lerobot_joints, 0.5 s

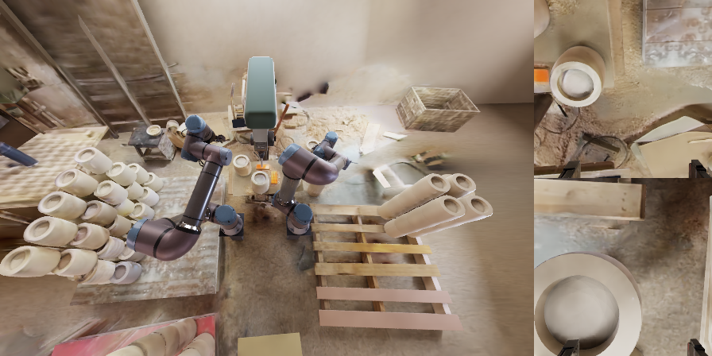R joints 49 -86 120 -124 -90 -40, 430 -425 428, 0 0 -100, 0 100 0, 88. L joints 73 -125 111 -103 -80 -14, 382 298 750, 48 2 -88, -1 100 2, 88. Camera -340 -8 1534, 51 -1 -86, -1 -100 0
{"right_j1.pos": 49.2, "right_j2.pos": -85.5, "right_j3.pos": 120.4, "right_j4.pos": -124.4, "right_j5.pos": -90.1, "right_j6.pos": -39.9, "right_grip.pos": 100, "left_j1.pos": 72.9, "left_j2.pos": -125.3, "left_j3.pos": 111.2, "left_j4.pos": -102.9, "left_j5.pos": -80.4, "left_j6.pos": -14.4, "left_grip.pos": 100}

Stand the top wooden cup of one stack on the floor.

{"right_j1.pos": 48.9, "right_j2.pos": -85.0, "right_j3.pos": 121.9, "right_j4.pos": -126.3, "right_j5.pos": -90.1, "right_j6.pos": -40.1, "right_grip.pos": 100, "left_j1.pos": 72.9, "left_j2.pos": -125.3, "left_j3.pos": 111.2, "left_j4.pos": -102.9, "left_j5.pos": -80.4, "left_j6.pos": -14.4, "left_grip.pos": 100}
